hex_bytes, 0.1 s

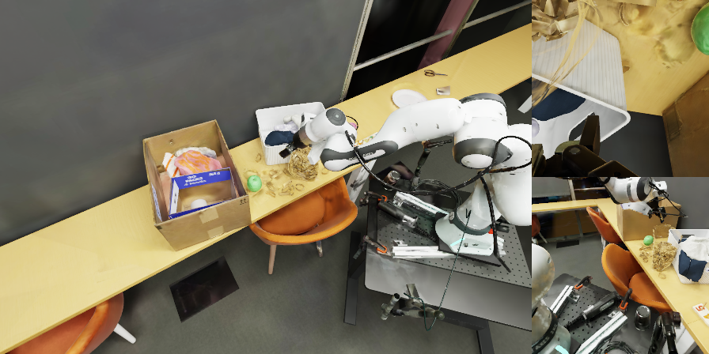R 91 896 808, -41 85 34, -66 -2 -75, 89. Camera 1151, 0 81 59, 100 0 0

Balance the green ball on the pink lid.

8138968757F07E87E9007
